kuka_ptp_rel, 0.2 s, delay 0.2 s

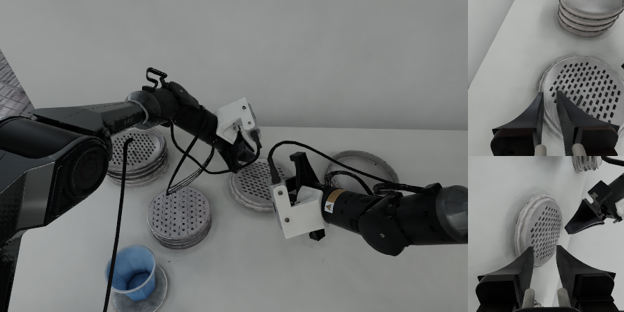R joints 33 105 -39 -1 -25 -89, 361 -69 61, 69 43 -59, 50 31 81, 32. L joints -17 134 -103 -55 52 91, 468 0 51, 15 -69 -71, -98 -20 -1, 16. Camera 23 48 496, 70 -3 -71, -1 -100 3

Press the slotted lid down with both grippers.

R: PTP_REL {A1 0.11, A2 0.87, A3 0.19, A4 0.35, A5 -0.19, A6 -0.17}
R: GRIP(26.4)
L: PTP_REL {A1 -0.02, A2 0.16, A3 0.98, A4 -0.39, A5 -1.02, A6 1.08}
L: GRIP(15.8)
